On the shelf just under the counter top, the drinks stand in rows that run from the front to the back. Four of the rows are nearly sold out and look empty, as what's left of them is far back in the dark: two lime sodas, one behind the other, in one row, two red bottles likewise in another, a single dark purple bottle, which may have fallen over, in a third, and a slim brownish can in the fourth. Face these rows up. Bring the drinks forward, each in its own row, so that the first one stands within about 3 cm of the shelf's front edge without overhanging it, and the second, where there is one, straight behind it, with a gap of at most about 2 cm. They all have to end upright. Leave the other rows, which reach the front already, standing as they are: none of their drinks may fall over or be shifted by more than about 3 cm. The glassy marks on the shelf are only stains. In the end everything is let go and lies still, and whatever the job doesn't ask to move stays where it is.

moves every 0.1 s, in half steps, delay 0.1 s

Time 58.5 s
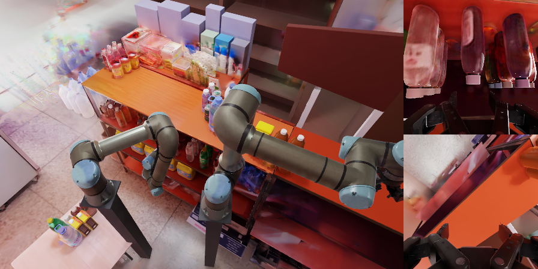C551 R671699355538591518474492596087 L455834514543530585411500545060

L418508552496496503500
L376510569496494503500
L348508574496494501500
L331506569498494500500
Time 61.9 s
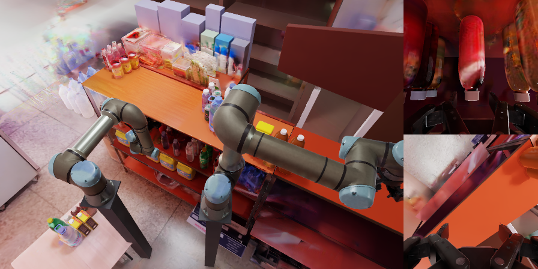C551 R671699355538591518474492596087 L420840571548531582413500550060

L510506509
L508506511
L508506511
L508504509
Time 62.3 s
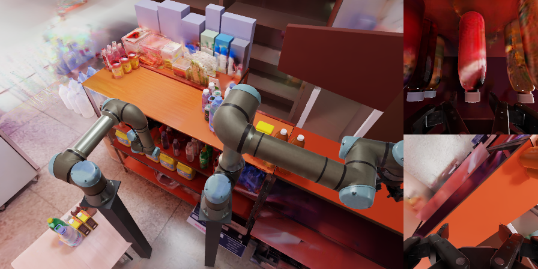C551 R671699355538591518474492596087 L422840573548531582413500550060

L507504507
L507504505
L507504507
L505506505
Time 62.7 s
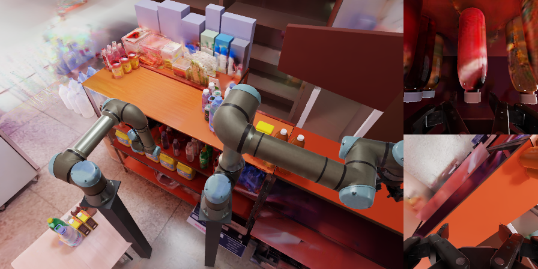C551 R671699355538591518474492596087 L422840575548531582413500550060

L505506505
L504506501
L504504499500500500460
L502504500500500500460
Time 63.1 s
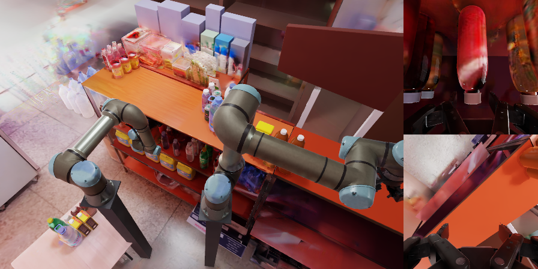C551 R671699355538591518474492596087 L423841576548531582413500550060

L502504498500500500460
L502504498500500500460
L502504498498500500471
L502504498498500500471
